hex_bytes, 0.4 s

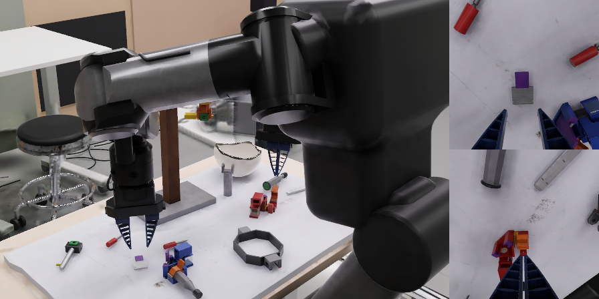R 135 676 1428, -8 96 -25, 96 0 -29, 2. L -186 711 1140, 0 100 0, 98 0 22, 33. Camera 768, 0 40 92, 100 0 0

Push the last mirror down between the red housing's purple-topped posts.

800800800800800800FC87FA7FB8648018077E5864
